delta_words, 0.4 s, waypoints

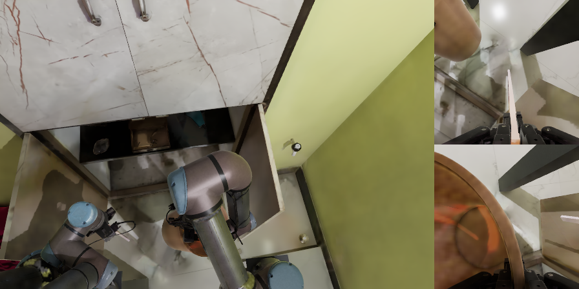R -81 1422 202, -35 93 3, -94 -35 1, 10. L -355 1247 176, -6 100 6, -70 0 -71, 9. Camera 2183, 6 92 39, 100 -7 0

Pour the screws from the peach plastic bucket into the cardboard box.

R right 7 down 7 near 8 tipnear 1 ccw 1 tipright 1 close 10 L right 0 close 9
